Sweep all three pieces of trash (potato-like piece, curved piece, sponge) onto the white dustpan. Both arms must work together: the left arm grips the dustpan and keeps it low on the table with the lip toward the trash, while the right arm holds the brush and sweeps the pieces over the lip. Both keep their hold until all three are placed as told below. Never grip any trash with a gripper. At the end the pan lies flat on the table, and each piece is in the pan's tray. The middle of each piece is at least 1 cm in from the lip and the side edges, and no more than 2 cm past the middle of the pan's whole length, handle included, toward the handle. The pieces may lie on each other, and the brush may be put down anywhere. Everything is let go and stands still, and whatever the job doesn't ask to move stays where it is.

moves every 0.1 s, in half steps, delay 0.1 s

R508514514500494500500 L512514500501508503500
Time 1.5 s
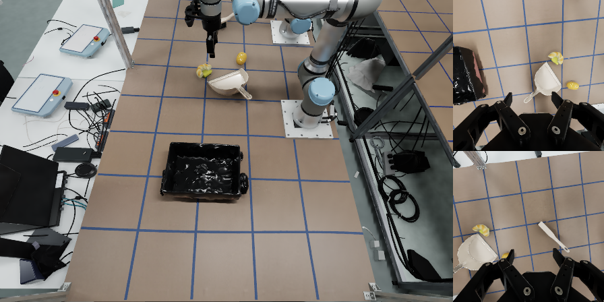C562 R496670592493600505515496599088 L495670462507600504512495599088

R517530531501488498500 L525528501502516504500
R532558560499476497500 L547552502504530509500
R548582585499464497500 L568572502505542512500
R560608611499454495500 L590598504506554517500
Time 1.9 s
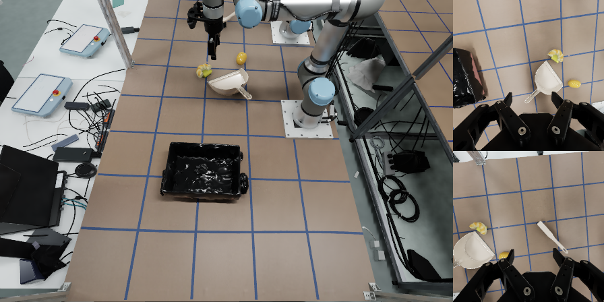C562 R498674596493600505510496599088 L498674462506600505518494598088

R573626630499446495500 L608618505507566520500
R580638641497442494500 L620632505509572521500
R583646648497438494500 L629640505510578522500
R586648651498436492500 L631644505509580524500
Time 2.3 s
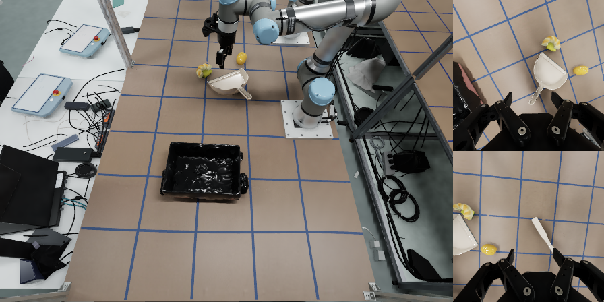C562 R507690613495600502486497599088 L512689462500600508547494588088

R587650652498436492500 L633648506511582525500
R582652642500438493500 L619646506509578524500
R578654633499440495500 L605644506510574522500
R562638608499448495500 L582626506508562518500
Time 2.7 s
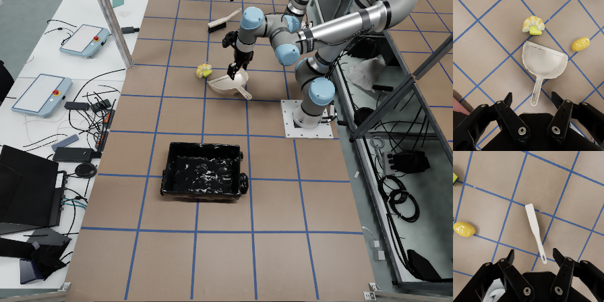C562 R517709631498600501460498592088 L528707463493599513574496568088

R550624585498456496500 L564610505507552516500
R534588557498470496500 L542576503505536512500
R522556534499480497500 L524548502502522508500
R511530518498490499500 L513526501501512505500
